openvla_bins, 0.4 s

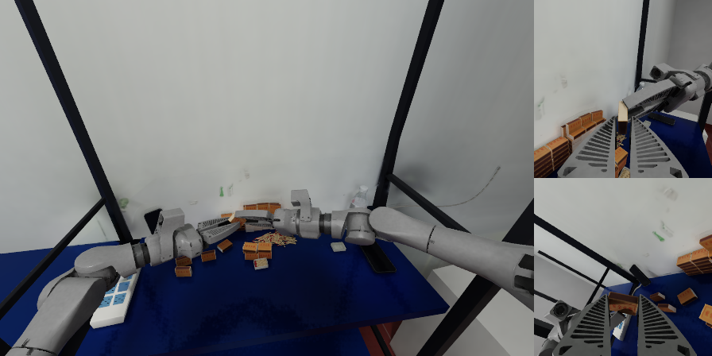R -74 125 675, -93 1 36, 32 50 81, 49. L -105 140 668, 79 -18 59, 61 33 -72, 23. Base. Camera 685, 1 -87 -49

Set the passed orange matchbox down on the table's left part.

128 128 128 128 128 128 98 131 127 130 128 128 128 53 128 128 128
